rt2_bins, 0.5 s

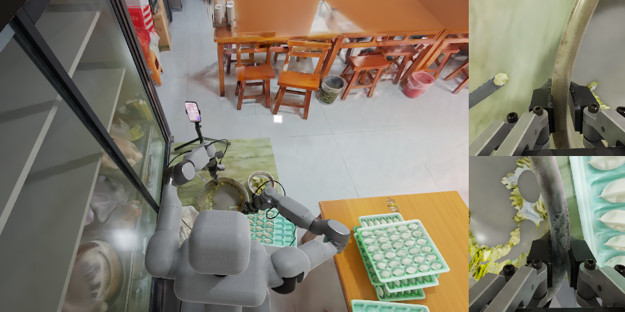R 378 -77 92, -5 42 -91, -33 -86 -38, 14. L 565 116 98, -24 -11 -97, -83 -49 26, 12. Camera -116 -40 1495, 54 3 -84, 7 -100 1

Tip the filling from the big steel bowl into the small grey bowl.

0 128 128 128 129 129 128 118 129 128 128 128 128 129 117
